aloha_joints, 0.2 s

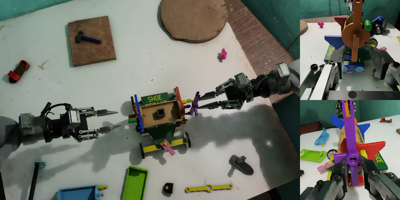R joints -3 49 -44 70 55 10 -73, 455 9 148, -26 93 -25, 97 26 -3, 23. L joints 11 -5 54 -92 -70 -30 58, 387 253 159, 28 -93 -25, -96 -28 0, 39. Camera 183 140 922, 33 2 -94, 6 -100 0
[0.193, -0.087, 0.938, -1.603, -1.226, -0.523, 1.021, 0.44, -0.059, 0.850, -0.770, 1.219, 0.967, 0.167, -1.270, 0.26]

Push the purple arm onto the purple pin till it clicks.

[0.195, -0.108, 0.938, -1.620, -1.203, -0.512, 0.978, 0.28, -0.059, 0.850, -0.771, 1.219, 0.967, 0.167, -1.270, 0.00]
